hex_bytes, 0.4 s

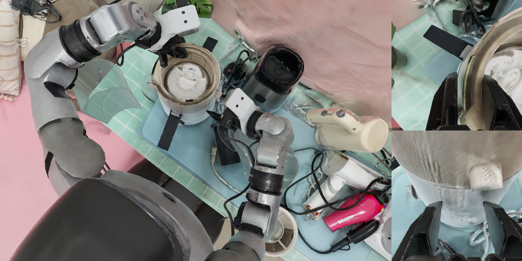R 48 656 186, -71 53 47, 56 1 83, 41. L -26 583 295, 53 84 10, 19 -1 -98, 19. Camera 765, 0 98 19, 100 0 0

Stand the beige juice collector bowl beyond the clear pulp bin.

80080080080080080080F8BC7FF6D97FE7F67FEFFF
